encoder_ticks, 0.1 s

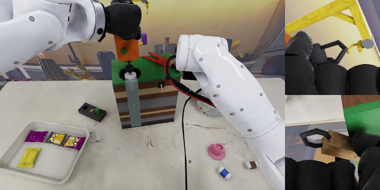R joints -49 -69 55 -102 -79 44 72, 577 -131 289, 28 35 -89, -78 63 0, 15, tips -26 -131 204, -15 -145 199, -30 -119 117, -5 -123 123, 0 -119 94. L joints 1 -43 -15 -110 94 -40 -9, 562 42 460, 86 14 -50, 16 -99 1, 26, tips -5 123 219, 0 151 207, -11 112 130, -3 124 111, 16 121 105. Camera 71 -10 673, 69 2 -72, -2 -100 -4
1488,1264,2676,882,1145,2549,2869,15,-26,-131,204,-15,-145,199,-30,-119,117,-5,-123,123,0,-119,94,2063,1554,1878,800,3123,1596,1943,26,-5,123,219,0,151,207,-11,112,130,-3,124,111,16,121,105

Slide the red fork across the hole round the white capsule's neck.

1501,1269,2677,872,1151,2528,2894,0,-26,-131,204,-15,-145,199,-30,-119,117,-5,-123,123,0,-119,94,2063,1554,1878,800,3123,1596,1943,0,-6,123,219,0,152,207,-11,112,130,-3,124,111,16,121,105
